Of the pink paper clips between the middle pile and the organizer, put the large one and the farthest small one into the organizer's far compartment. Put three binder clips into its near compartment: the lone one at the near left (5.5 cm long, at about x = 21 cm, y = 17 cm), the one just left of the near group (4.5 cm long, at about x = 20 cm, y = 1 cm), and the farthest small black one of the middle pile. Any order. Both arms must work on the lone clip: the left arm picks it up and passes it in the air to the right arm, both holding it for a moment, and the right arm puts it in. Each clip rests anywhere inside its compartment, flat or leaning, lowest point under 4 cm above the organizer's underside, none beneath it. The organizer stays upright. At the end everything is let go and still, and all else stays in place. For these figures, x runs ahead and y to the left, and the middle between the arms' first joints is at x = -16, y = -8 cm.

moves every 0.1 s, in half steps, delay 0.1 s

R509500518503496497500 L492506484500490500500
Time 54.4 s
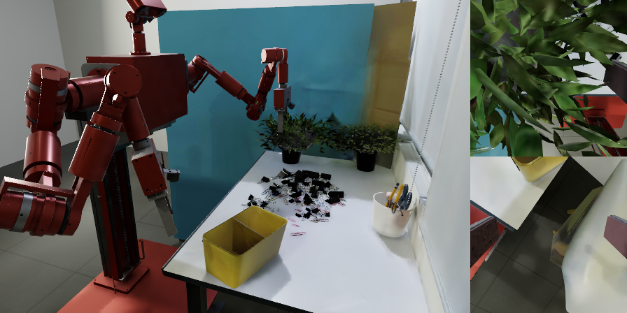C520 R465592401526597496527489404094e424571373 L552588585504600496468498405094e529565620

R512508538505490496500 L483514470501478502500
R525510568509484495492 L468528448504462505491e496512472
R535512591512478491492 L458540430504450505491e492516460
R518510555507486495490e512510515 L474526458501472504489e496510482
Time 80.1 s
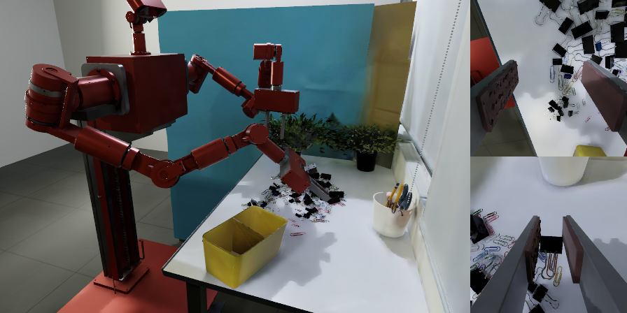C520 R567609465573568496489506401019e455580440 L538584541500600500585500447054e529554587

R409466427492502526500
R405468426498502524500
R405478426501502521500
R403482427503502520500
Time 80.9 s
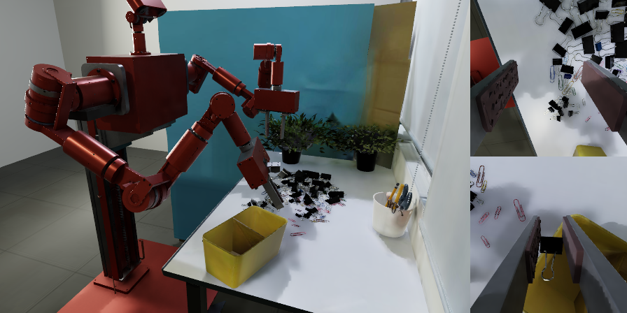C520 R528601436548587494486501401019e451583420 L538584541500600500585500447054e529554587

R405524426503502525500
R408536427505502526500
R426550442504502524500
R443558455503502520500
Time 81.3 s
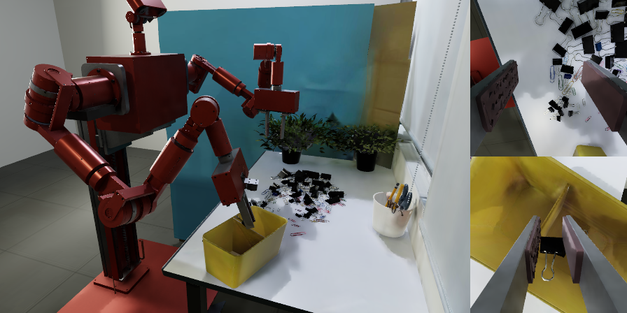C520 R509607420532595496484501401019e445585410 L538584541500600500585500447054e529554587

R459570468503502520500
R470580475503502520500
R483566487503502514500
R492550496501502508500
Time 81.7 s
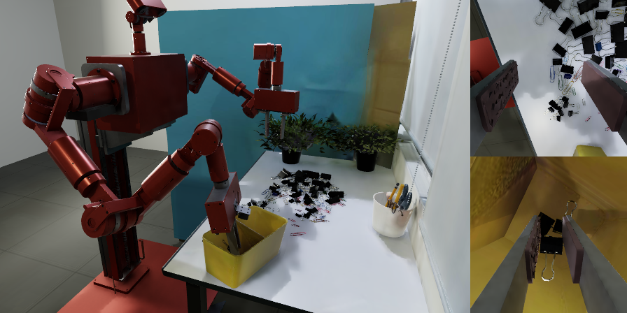C520 R501622414518598498483501401019e438589406 L538584541500600500585500447054e529554587

R497526499499500504516
R500506500501500502516
R500500500500500500505
hold
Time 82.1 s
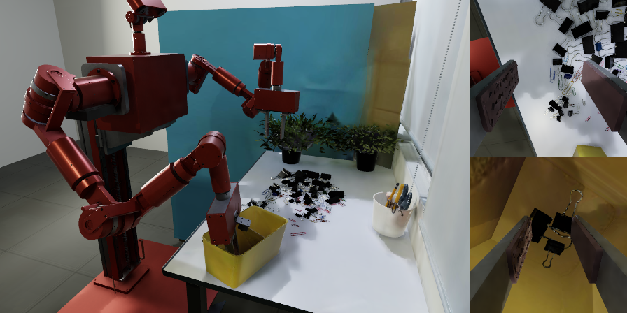C520 R500627414515599498482501402034e436591406 L538584541500600500585500447054e529554587

hold
hold
R503476501499498498500
R503454501499494498500
R514422508500488494500
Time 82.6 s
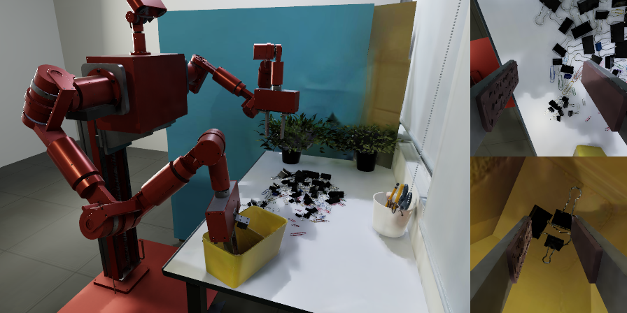C520 R499625414514599498484501401034e438589406 L538584541500600500585500447054e529554587

R523400517499484492500
R542406534499484492500
R558422543499484492500
R577450559499486492500
